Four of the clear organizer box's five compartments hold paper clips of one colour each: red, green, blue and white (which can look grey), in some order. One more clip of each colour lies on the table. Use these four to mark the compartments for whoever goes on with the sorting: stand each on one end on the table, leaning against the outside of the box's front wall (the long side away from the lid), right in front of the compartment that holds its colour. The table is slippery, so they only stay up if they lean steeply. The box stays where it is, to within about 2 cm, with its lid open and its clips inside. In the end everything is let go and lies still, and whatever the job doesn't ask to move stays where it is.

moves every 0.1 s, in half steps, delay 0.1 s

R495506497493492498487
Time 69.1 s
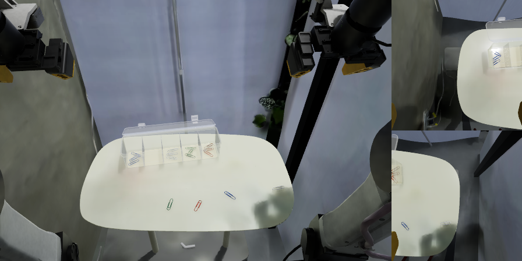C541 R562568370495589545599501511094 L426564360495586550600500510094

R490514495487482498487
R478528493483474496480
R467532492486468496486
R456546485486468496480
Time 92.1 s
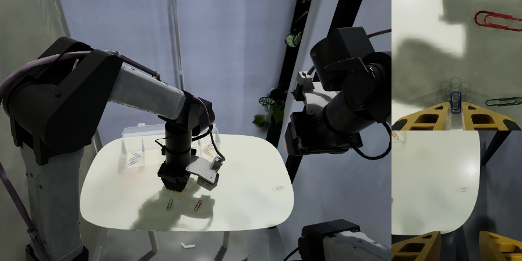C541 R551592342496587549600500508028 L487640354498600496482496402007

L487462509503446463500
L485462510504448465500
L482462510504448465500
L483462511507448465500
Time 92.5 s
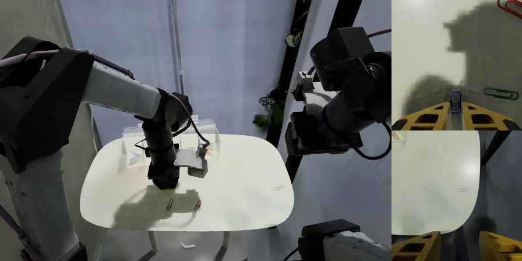C541 R551592342496587549600500508028 L483639355513599499509497400007

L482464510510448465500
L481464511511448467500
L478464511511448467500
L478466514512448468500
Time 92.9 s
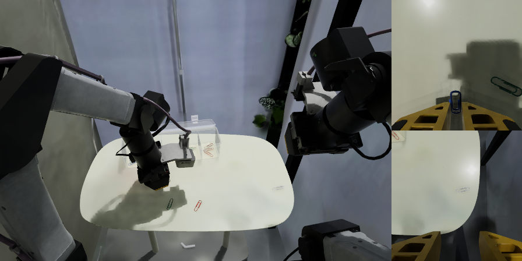C541 R551592342496587549600500508028 L478637355525597508534499406007

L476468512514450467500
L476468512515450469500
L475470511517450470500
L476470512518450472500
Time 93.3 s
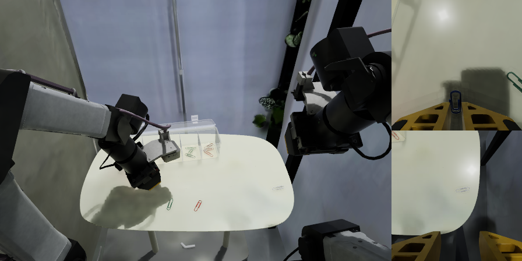C541 R551592342496587549600500508028 L473636356533592524557501418007

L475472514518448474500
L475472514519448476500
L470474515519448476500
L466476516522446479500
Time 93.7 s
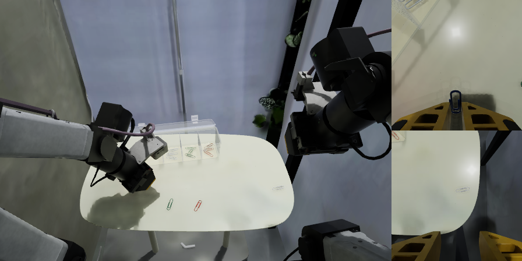C541 R551592342496587549600500508028 L469635357535585540575501434007

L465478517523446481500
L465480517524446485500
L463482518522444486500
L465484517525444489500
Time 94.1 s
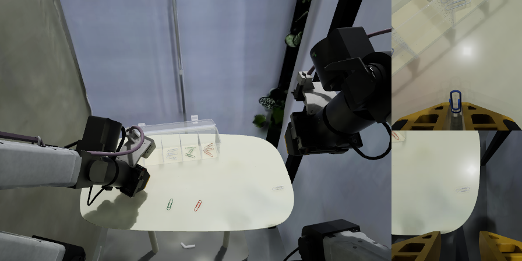C541 R551592342496587549600500508028 L465635358529576558589501455007

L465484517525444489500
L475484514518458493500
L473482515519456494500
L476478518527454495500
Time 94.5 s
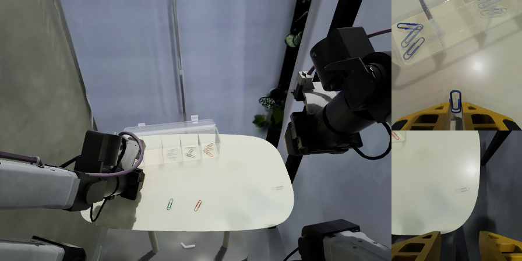C541 R551592342496587549600500508028 L462635359518569570597501475007

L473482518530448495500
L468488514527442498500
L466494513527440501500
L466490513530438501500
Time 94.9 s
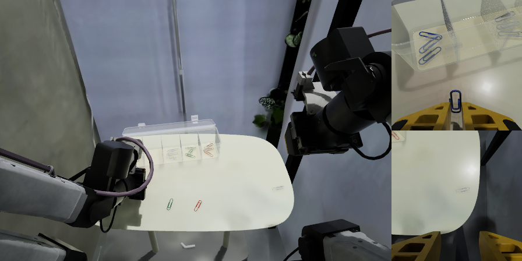C541 R551592342496587549600500508028 L462635361503558581600501495007

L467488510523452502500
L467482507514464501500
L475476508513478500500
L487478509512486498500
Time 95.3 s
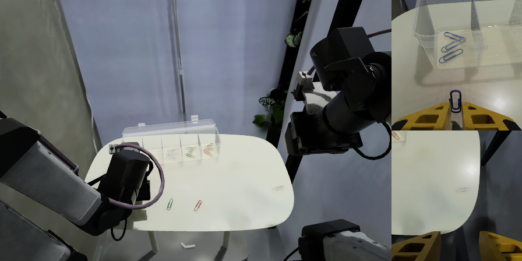C541 R551592342496587549600500508028 L458636361487554583599504513007

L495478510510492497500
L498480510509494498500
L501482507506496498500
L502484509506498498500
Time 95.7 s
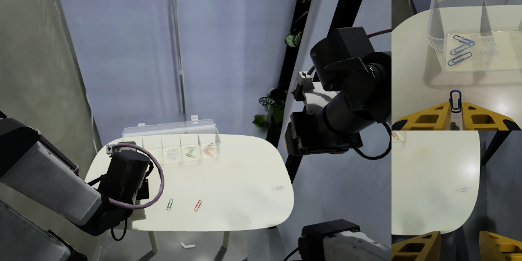C541 R551592342496587549600500508028 L457635362485552584599503516007

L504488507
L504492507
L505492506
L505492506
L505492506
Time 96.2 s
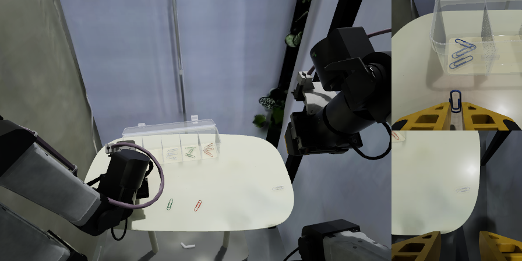C541 R551592342496587549600500508028 L457634362484551585599502517007

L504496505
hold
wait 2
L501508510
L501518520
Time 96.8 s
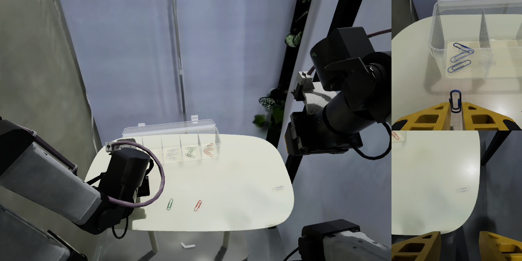C541 R551592342496587549600500508028 L458633363485549586599500517007

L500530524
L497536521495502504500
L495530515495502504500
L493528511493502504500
